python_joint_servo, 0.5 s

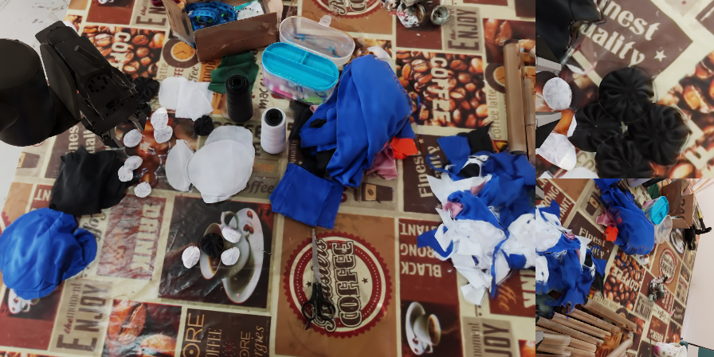R joints 23 -21 -63 -153 11 74 95, 252 -436 216, 73 31 -61, 38 -93 -1, 107. L joints 93 131 78 -86 171 11 72, 496 249 35, 1 1 -100, 64 -77 -1, 40. Camera 153 3 711, 35 -1 -94, -1 -100 0
right.servo_j([0.394, -0.373, -1.106, -2.667, 0.195, 1.296, 1.650])
right.gripper.move(0.107)
left.servo_j([1.621, 2.283, 1.353, -1.507, 2.984, 0.192, 1.262])
left.gripper.move(0.040)

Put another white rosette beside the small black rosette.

left.servo_j([1.641, 2.283, 1.385, -1.505, 2.973, 0.196, 1.273])
left.gripper.move(0.041)
